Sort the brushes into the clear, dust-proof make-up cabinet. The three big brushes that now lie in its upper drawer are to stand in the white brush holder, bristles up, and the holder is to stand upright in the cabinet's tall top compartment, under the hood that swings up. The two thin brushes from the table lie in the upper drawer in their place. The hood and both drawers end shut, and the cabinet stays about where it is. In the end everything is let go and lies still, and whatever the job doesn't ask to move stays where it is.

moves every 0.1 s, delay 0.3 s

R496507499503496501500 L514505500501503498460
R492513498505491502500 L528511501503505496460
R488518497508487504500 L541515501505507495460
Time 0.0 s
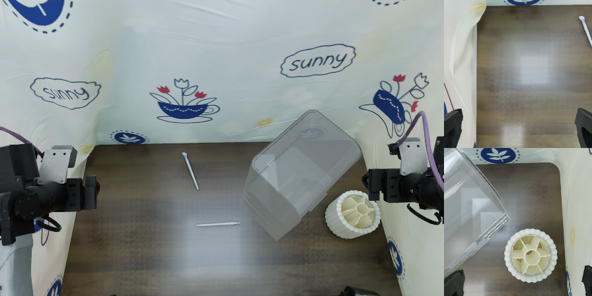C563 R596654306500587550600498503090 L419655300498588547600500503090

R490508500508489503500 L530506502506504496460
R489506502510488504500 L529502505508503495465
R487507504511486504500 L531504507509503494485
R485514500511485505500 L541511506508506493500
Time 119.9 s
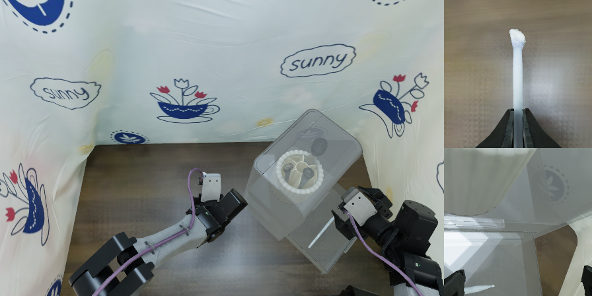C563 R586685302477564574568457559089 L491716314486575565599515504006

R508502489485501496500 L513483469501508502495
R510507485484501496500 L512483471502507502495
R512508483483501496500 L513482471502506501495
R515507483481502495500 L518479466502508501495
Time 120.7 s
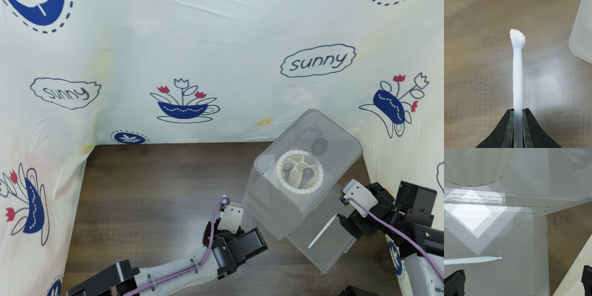C563 R590688300482583553566470569089 L503712293495575566595524480006

R519510480484501497500 L520477475503504497495
R521512477483501498500 L518480476503504498495
R525515475482502498500 L518482476503503499495
R530519473480502498500 L523482471503504499495
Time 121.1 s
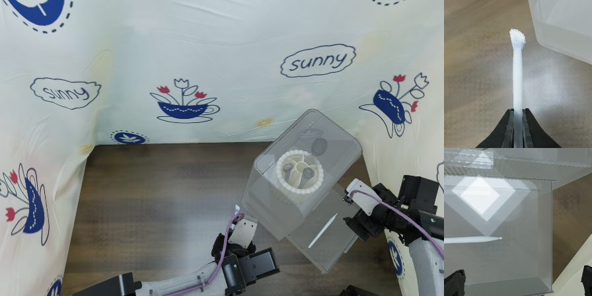C563 R596692298486590541567478571089 L511708284501574567593524472006

R523515476484501498500 L519487475502504499495
R523515475484500498500 L516490476502503500495
R525516474483501498500 L517489476502503501495
R531520472480502499500 L524486472503504500495
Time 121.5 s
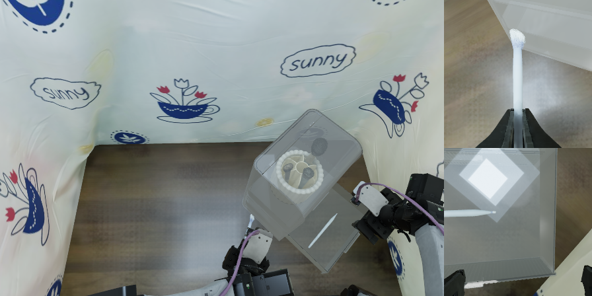C563 R604698295490595529570486570089 L520703276508572569591522466006

R524515475483501499500 L519488476502504500495
R513505480488499500500 L517489477502504500495
R504497484493498500500 L518489477503504501495
R501495486494499501500 L525487473503505500495
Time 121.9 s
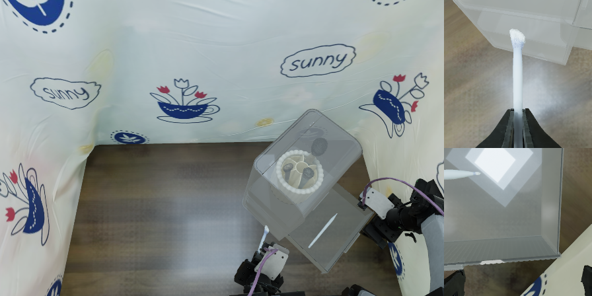C563 R612705291492598516572495569089 L528700268513571569589523460006

R500495486494499501500 L519489477502504500495
R499495487494500501500 L521490483502505500495
R499495487495500502500 L525490488501506499495
R498496488495500502500 L535489487501508499495
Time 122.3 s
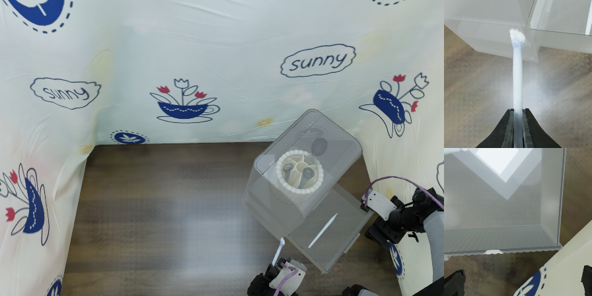C563 R615707290494599512571496570089 L536697260518570569586523454006

R497498489495500502500 L527491487501508500495
R496499492496499502500 L529494494499509499495
R497500495 L531497503498510499495
R498500497 L542498509496512497495
